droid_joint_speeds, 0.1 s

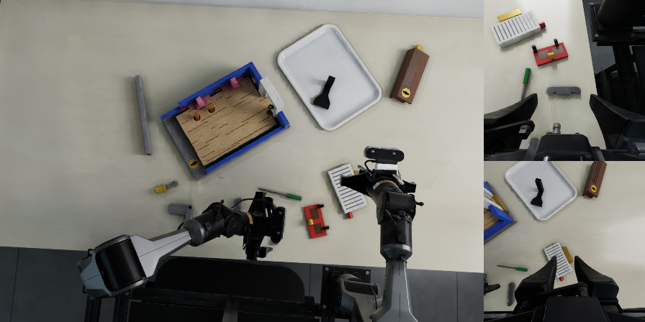R joints -5 74 -47 1 46 -4, 281 -321 156, 40 -2 -92, -3 -100 0, 34. L joints -62 109 -59 -45 26 70, 139 -96 53, -4 -51 -86, -100 7 1, 97. Camera 127 -26 1315, 14 1 -99, 7 -100 0

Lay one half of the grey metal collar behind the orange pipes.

[-0.01, -0.02, 0.01, 0.00, 0.01, -0.01, 0.66, -0.01, 0.01, -0.01, -0.01, -0.01, 0.01, 0.02]
